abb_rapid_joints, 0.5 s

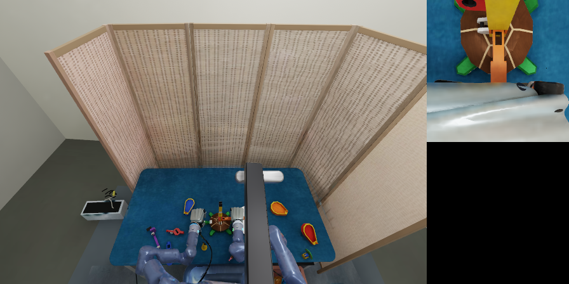R joints 75 -114 23 -84 3 93 -69, 437 -33 75, 0 26 -97, 99 10 3, 19, tips -32 86 129, -30 128 130, -28 83 92, -42 84 79, -72 97 93. L joints -36 -105 -25 -98 34 68 60, 415 156 77, 2 -49 -87, 100 2 2, 30, tips 17 81 124, 15 134 127, 15 85 84, 29 85 71, 58 99 87. Camera -56 73 1302, 70 4 -72, 5 -100 0
T_ROB_R: MoveAbsJ [75.2,-114.0,22.7,-83.6,3.3,92.8,-69.4], vmax, fine, tool0;
T_ROB_R: g_MoveTo 18.8;
T_ROB_R: Set_thumb [-32.2,85.8,128.8];
T_ROB_R: Set_index [-30.4,127.9,130.2];
T_ROB_R: Set_middle [-27.8,83.4,92.0];
T_ROB_R: Set_ring [-41.9,84.1,78.6];
T_ROB_R: Set_little [-71.6,97.5,92.6];
T_ROB_L: MoveAbsJ [-35.8,-105.4,-25.2,-98.3,34.1,68.0,60.3], vmax, fine, tool0;
T_ROB_L: g_MoveTo 30.1;
T_ROB_L: Set_thumb [16.9,81.1,123.7];
T_ROB_L: Set_index [14.7,133.6,126.7];
T_ROB_L: Set_middle [14.9,84.8,84.3];
T_ROB_L: Set_ring [29.2,85.0,71.0];
T_ROB_L: Set_little [57.8,98.8,87.3];

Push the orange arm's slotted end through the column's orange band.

T_ROB_R: MoveAbsJ [75.7,-114.3,23.0,-83.1,3.5,92.5,-69.5], vmax, fine, tool0;
T_ROB_R: g_MoveTo 0.0;
T_ROB_R: Set_thumb [-32.3,85.3,129.2];
T_ROB_R: Set_index [-30.4,127.7,130.1];
T_ROB_L: g_MoveTo 35.1;
T_ROB_L: Set_thumb [16.7,81.5,123.6];
T_ROB_L: Set_index [14.6,133.0,126.5];
